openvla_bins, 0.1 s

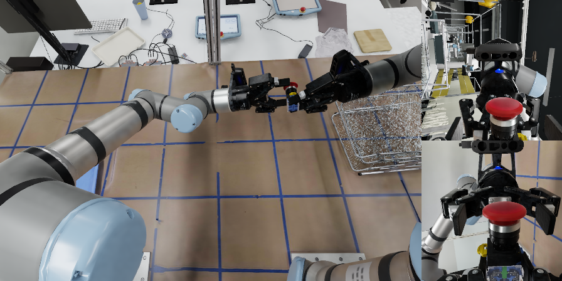R 224 -98 531, -93 28 24, 35 41 85, 38. L 223 -135 549, 94 -5 -35, -34 -41 -85, 87. Camera 811, -5 -41 -91

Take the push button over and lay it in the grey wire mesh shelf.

128 128 128 128 128 128 1 127 128 128 128 128 128 255
